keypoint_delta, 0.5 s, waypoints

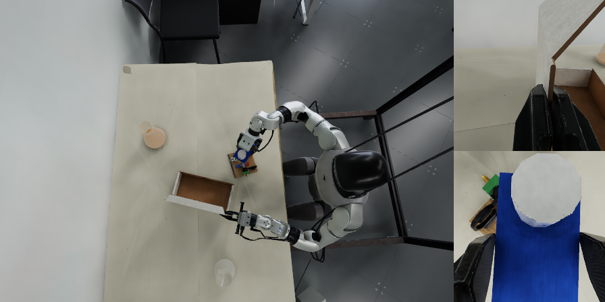R 78 1024 271, -28 83 -49, -86 1 51, 60. L -19 999 5, -97 2 23, 23 -4 97, 2. Camera 1143, 0 97 25, 100 0 0

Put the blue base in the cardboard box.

R500500500487500508514500492 L543500432512498530509498541
